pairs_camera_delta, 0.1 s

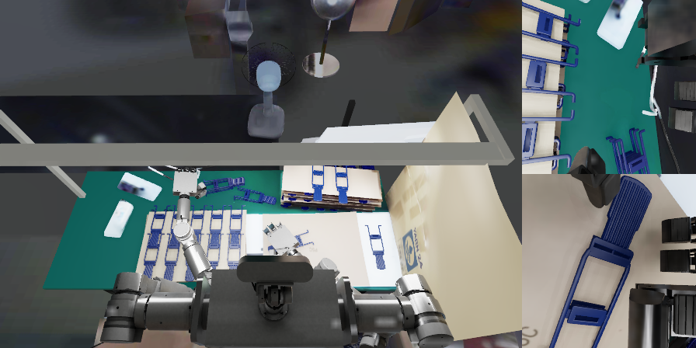R 71 325 1378, 1 52 86, 7 85 -52, 55, tips -59 -59 141, -73 -123 140, -49 -141 138, -6 -90 64. L -318 59 1391, 0 49 87, -50 -75 43, 84, tips -58 67 139, -76 159 130, -56 188 129, -11 105 33. Camera 1370, -1 -55 -84

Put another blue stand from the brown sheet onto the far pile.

R: position x=+3 y=+10 z=+14 rotation rx=-0.1 ry=-1.8 rz=-3.0 grip=-5 thumb thumb_x=+0 thumb_y=-2 thumb_z=-1 index index_x=+0 index_y=+1 index_z=+0 middle middle_x=+1 middle_y=+2 middle_z=-1 ring ring_x=+0 ring_y=+0 ring_z=+0 | L: position x=+0 y=-2 z=-2 rotation rx=+0.1 ry=+0.0 rz=+0.3 grip=+3 thumb thumb_x=+0 thumb_y=+0 thumb_z=+0 index index_x=+0 index_y=-1 index_z=+0 middle middle_x=+0 middle_y=-1 middle_z=+0
